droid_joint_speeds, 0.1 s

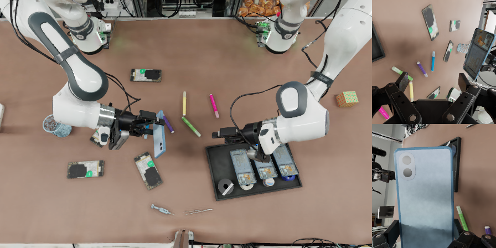R joints -6 28 35 -105 59 137 -32, 588 -85 260, -1 84 -55, 22 -53 -82, 78. L joints 18 37 -47 -99 -36 138 7, 625 140 251, -5 -80 -60, 3 -60 80, 84. Camera 861 30 1063, -34 -1 -94, -1 100 -1

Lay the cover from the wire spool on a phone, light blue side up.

[0.36, 0.10, -0.41, 0.22, -0.86, -0.01, 0.49, 0.40, -0.38, -0.05, 0.47, 0.13, 0.60, -0.03, -0.55, 0.00]
